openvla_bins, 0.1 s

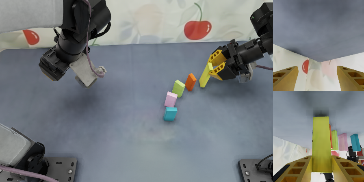R 232 -68 587, -72 35 59, -3 84 -54, 29. L -210 -75 545, -48 24 85, -51 71 -49, 61. Camera 537, 1 -56 -83

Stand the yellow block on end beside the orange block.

128 128 128 128 128 128 0 128 128 128 128 128 128 166
